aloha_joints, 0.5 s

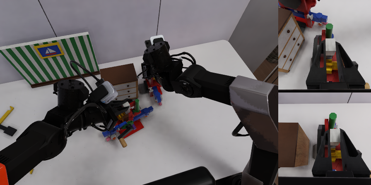R joints 33 113 -88 11 -29 18, 465 -133 169, 84 -3 -54, -3 -100 2, 14. L joints -37 102 -68 -1 -30 21, 317 1 169, 27 -83 -49, -95 -31 0, 14. Camera 58 25 663, 51 -13 -85, -26 -97 0
[-0.640, 1.774, -1.187, -0.023, -0.522, 0.371, 0.15, 0.571, 1.973, -1.532, 0.193, -0.505, 0.319, 0.15]

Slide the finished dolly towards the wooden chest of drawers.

[-0.647, 1.775, -1.195, -0.003, -0.515, 0.365, 0.00, 0.577, 1.964, -1.538, 0.183, -0.519, 0.320, 0.00]
